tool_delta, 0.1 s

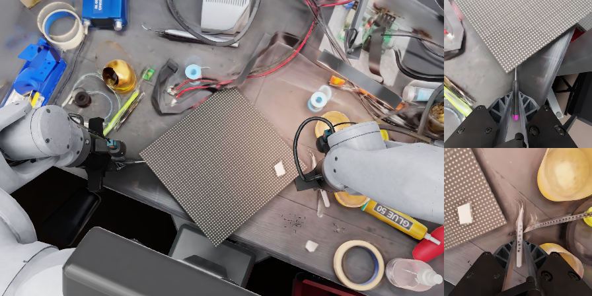R 206 861 122, 0 100 0, 96 0 27, 11. L -215 861 163, 31 95 2, 7 0 -100, 10. Camera 874, 0 98 22, 100 0 0

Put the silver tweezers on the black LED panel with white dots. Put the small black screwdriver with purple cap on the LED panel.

R500500500500500500489 L493500497500500500490
